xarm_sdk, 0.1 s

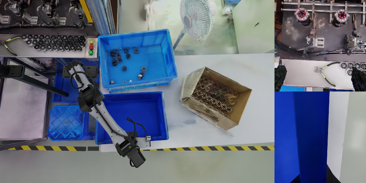R -410 -560 0, -1 -19 -98, -100 -5 2, 12. L 276 273 320, 48 1 -88, 1 -100 -1, 94. Camera -298 -542 851, 20 -4 -98, -1 -100 4
right.set_servo_cartesian([-409.9, -560.0, 0.3, 179.1, -10.8, -87.2])
right.set_gripper_position(110)
left.set_servo_cartesian([276.1, 272.5, 319.7, -179.2, -28.8, 0.0])
left.set_gripper_position(850)

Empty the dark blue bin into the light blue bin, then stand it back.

right.set_servo_cartesian([-375.9, -550.2, -25.0, 186.2, -10.9, -88.7])
right.set_gripper_position(0)
left.set_servo_cartesian([276.1, 272.5, 319.8, -179.2, -28.8, 0.1])
